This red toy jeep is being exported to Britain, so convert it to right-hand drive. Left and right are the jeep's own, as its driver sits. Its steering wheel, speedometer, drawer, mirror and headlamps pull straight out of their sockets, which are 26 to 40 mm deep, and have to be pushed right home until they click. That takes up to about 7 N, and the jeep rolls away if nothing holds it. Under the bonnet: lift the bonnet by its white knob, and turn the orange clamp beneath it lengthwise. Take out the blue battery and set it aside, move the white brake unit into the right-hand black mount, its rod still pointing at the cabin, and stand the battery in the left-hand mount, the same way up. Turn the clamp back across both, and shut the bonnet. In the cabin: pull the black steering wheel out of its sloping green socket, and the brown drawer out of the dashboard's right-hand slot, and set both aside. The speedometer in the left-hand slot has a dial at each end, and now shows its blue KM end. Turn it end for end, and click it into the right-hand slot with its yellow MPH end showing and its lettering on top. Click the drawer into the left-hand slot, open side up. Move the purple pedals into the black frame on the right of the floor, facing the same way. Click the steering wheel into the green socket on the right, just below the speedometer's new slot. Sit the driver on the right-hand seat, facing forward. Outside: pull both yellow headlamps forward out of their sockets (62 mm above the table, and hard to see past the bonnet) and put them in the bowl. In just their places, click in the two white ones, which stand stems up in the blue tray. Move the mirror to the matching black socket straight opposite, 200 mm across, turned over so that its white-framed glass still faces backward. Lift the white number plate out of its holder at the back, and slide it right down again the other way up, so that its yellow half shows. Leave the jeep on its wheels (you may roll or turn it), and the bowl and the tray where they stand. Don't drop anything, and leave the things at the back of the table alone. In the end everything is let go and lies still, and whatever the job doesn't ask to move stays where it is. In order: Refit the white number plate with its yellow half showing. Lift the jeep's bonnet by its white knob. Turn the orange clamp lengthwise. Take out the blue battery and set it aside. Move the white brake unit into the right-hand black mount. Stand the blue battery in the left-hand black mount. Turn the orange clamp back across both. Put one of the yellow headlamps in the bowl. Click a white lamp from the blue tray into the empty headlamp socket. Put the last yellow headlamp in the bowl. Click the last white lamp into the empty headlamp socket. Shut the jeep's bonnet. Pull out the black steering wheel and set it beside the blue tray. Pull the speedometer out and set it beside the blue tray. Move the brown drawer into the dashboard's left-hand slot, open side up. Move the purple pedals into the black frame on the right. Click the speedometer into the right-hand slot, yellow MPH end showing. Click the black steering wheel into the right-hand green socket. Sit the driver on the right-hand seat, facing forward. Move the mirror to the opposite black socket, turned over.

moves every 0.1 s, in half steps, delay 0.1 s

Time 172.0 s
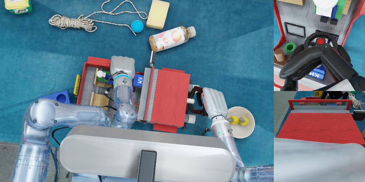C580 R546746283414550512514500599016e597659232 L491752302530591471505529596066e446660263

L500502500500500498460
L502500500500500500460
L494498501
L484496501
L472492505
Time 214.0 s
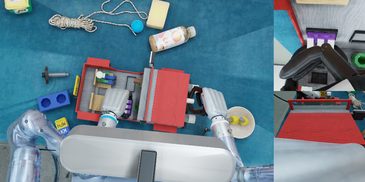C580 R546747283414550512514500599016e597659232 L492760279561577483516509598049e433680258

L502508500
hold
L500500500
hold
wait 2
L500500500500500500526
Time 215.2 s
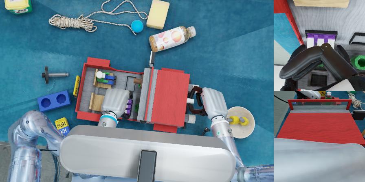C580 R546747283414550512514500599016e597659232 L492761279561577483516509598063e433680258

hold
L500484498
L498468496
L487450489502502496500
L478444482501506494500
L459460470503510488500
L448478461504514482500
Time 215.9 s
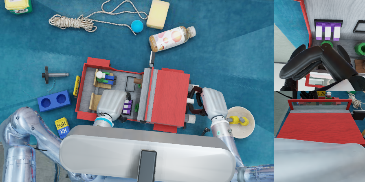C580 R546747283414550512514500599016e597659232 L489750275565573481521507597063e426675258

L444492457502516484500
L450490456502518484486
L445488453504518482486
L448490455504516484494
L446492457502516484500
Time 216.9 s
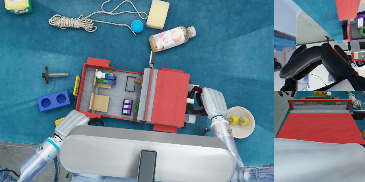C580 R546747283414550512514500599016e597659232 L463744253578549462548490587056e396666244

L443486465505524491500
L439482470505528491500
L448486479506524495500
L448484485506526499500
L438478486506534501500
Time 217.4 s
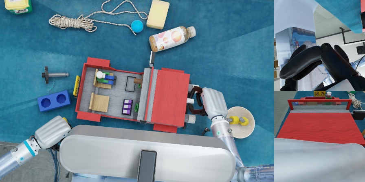C580 R546747283414550512514500599016e597659232 L449740245572545447565485575056e392663241

L457486494506524503500
L459484492506524501500
L446478485504532502500
L433486496507538507500
L438494502507538509500
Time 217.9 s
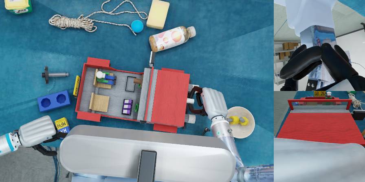C580 R546747283414550512514500599016e597659232 L435736243554549432583484554056e393660242

L456522520510530517500
L473544535510522523500
L487538529506514518500
L495540529506508518500
L497552536506504522500e515496515
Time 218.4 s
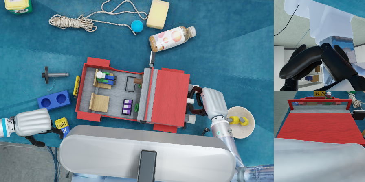C580 R546747283414550512514500599016e597659232 L428743249534560428592494538056e396661245

L500558544508504523500e518498518
L502534526505504514500
L504534526505504514500
L503544532506504518500
L503546534506502518500
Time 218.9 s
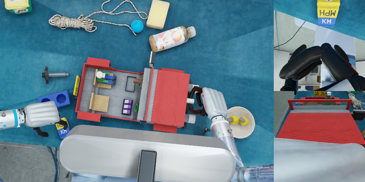C580 R546747283414550512514500599016e597659232 L428754258521569431593507535056e400660249

L502538526503502514500
L501522514503502508500
L501516512503502506500
L501518514503502508500
L503518514503502508500
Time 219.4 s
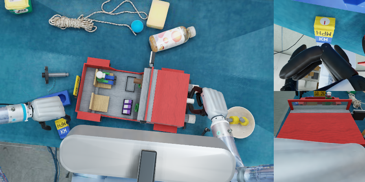C580 R546747283414550512514500599016e597659232 L428762264512573433593516534056e404661252

L503516510
L503514508500502504500
L501512510503502506500
L503512510
L503512508500500504500
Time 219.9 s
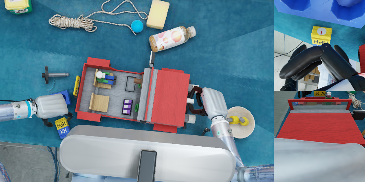C580 R546747283414550512514500599016e597659232 L428765266508574434592519533055e405662253

L503508506
hold
hold
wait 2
L500512496
L497524494
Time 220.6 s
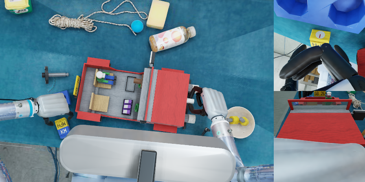C580 R546747283414550512514500599016e597659232 L429767267508575434592520533055e406664253

L495532492
L495530492
L497518494
L500506498502500500460
L500502500502502500460
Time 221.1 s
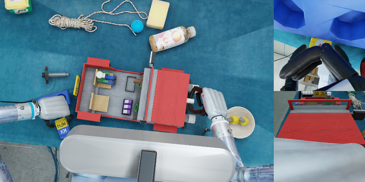C580 R546747283414550512514500599016e597659232 L428772266507575434592520533040e405669251

L500502500500500500465
L498502500500500500465
L498502498500500500465
L498480498
L498458498
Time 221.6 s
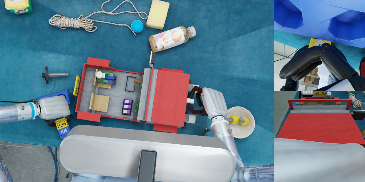C580 R546747283414550512514500599016e597659232 L428771265508575434592520533040e405668252

L498466504
L498486502
hold
hold
hold
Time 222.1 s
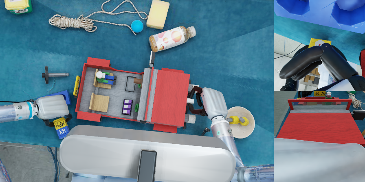C580 R546747283414550512514500599016e597659232 L428767265508575434592520533040e405663252

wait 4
L500486502502492496490
L500472504505482489490
L499458508506472483490
L499452506508468479490
L499448508510468479490
L499448506508466479490
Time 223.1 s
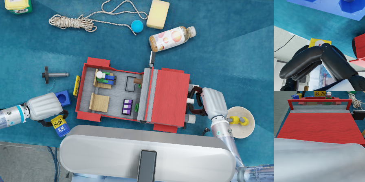C580 R546747283414550512514500599016e597659232 L428758266528576442586507551040e399659249

L501448510508466479490
L501448508508466479490
L521454512504464484490
L542462516501462488490
L562478516495468494490
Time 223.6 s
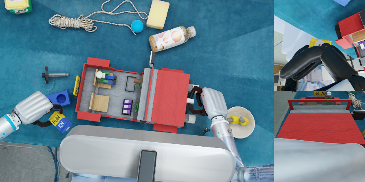C580 R546747283414550512514500599016e597659232 L432745269557572461564490576040e393653243

L568492518492474501490
L572498515490478503490
L572500515488478503490
L574504513486480503490
L576506513486480503490
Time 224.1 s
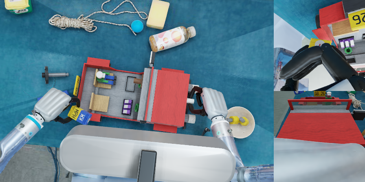C580 R546747283414550512514500599016e597659232 L449744274562572468547498588040e398649248

L551504505490488503490
L551504505490488503490
L559508513490484505490
L582504512488482501490e554520535
L551502507492488501490
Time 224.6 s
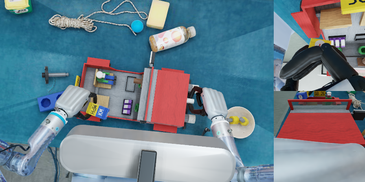C580 R546747283414550512514500599016e597659232 L462746276562573470537507593040e407650254

L551502505492488503490
L553506511491484507490
L567502508490486501490
L551504507492488503490
L529504505496492502490
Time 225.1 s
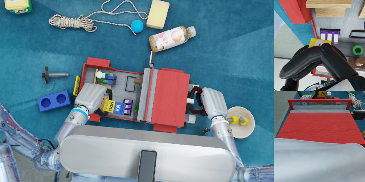C580 R546747283414550512514500599016e597659232 L477747279563573473524515596040e421652261

L524502504498494500490
L522504504496494502490
L526500504
L522500502498496500490
L518502500
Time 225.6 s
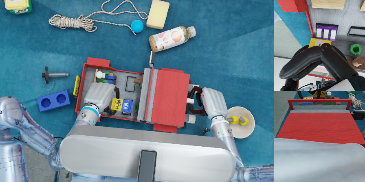C580 R546747283414550512514500599016e597659232 L482747280563573474519518596040e429653263

L516502502498498500490
L514502505498496500490
L518502502
L514502499
L506500499
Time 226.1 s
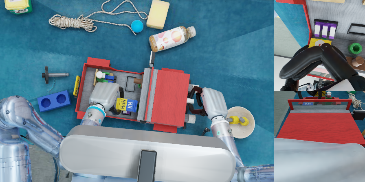C580 R546747283414550512514500599016e597659232 L486747280563573474518519597040e432653264

hold
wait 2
L502500502498500502490
L502500502498500504490
L504498502500500504490
L504498500500500504490
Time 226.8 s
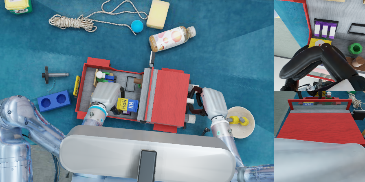C580 R546747283414550512514500599016e597659232 L486747280562574474517520597040e434652264

L506500499
L508500499
L510500499
L510500499
L512500499
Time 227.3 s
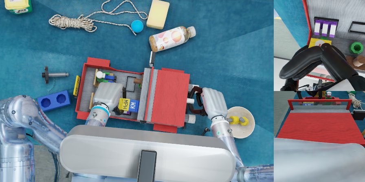C580 R546747283414550512514500599016e597659232 L488747280561575474517520597040e436652264

L512500499
L516500499
L516502499
L514500497
L512500497
